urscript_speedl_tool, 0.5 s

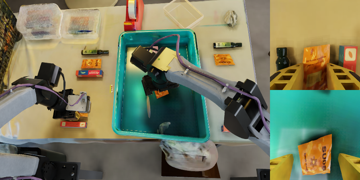R -3 831 319, -3 99 10, 97 0 25, 68. L -309 821 237, 32 95 -2, -5 -1 -100, 30. Camera 846, -11 93 35, 99 12 0

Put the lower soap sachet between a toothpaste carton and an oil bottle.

speedl(in_tool([-0.004, 0.000, 0.002, 0.00, 0.01, -0.03]), a=5) # right
rq_move(180) # right
speedl(in_tool([-0.001, 0.000, 0.000, 0.00, -0.01, 0.00]), a=5) # left
rq_move(179) # left
